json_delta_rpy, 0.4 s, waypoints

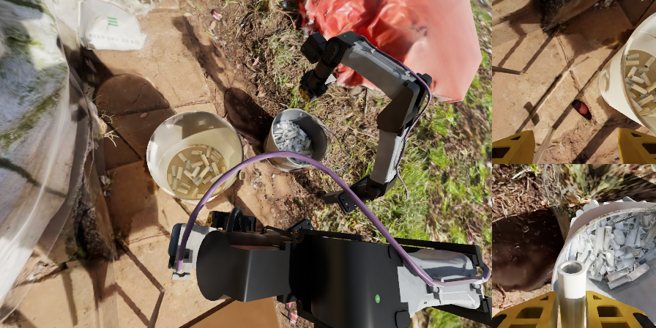R 441 -159 323, -7 -12 -99, -99 -10 8, 14. L 173 419 541, 28 39 -88, 82 -58 0, 53. Camera 218 422 930, 13 -33 -93, -48 -85 24

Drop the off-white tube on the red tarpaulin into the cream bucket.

{"right": {"position": {"x": -8.9, "y": 57.7, "z": 51.7}, "rotation": {"roll": 0.7, "pitch": -4.2, "yaw": 8.8}, "grip": 0.00}, "left": {"position": {"x": 1.0, "y": 1.7, "z": 0.0}, "rotation": {"roll": 0.2, "pitch": 0.1, "yaw": 0.0}, "grip": 0.59}}
